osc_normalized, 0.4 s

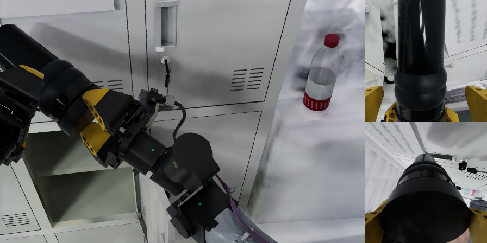R 228 -19 637, 57 74 35, 29 22 -93, 88. L 226 62 678, 90 -42 -8, -9 -38 92, 93. Camera -230 -77 1112, 66 -13 -74, -16 -99 3

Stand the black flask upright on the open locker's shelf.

[0.000, 0.000, 0.000, 0.003, 0.004, 0.002, -0.02, -0.004, 0.004, -0.003, 0.012, -0.004, -0.003, -1.00]
